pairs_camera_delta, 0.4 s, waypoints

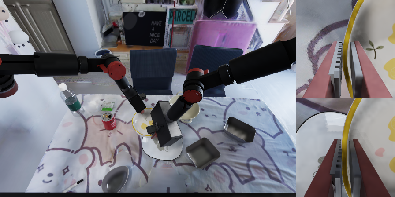R 22 155 594, -33 57 76, -26 -82 51, 5. L -34 57 677, 34 62 71, 49 53 -69, 7. Base. Head 0 49. Camera 671, 0 -66 -75

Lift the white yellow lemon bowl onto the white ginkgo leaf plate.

R: position x=+33 y=+37 z=+7 rotation rx=+0.0 ry=+0.0 rz=+0.2 grip=-5 | L: position x=+33 y=+37 z=+7 rotation rx=+0.1 ry=+0.0 rz=-0.1 grip=-6 | base forward=+0 left=+0 turn_left=+0.0
